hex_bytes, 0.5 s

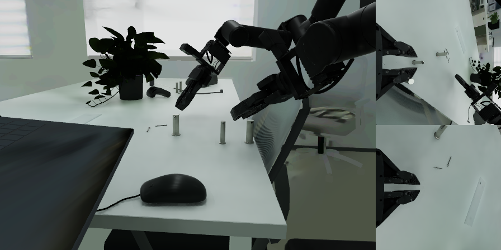R -31 208 1161, -56 80 -23, -38 0 93, 16. L 134 164 797, -52 57 63, 77 0 64, 30. Camera 258, 0 24 97, 100 0 0

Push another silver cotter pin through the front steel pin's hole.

8F26088B0800800800DB28088057FD800800800BB5
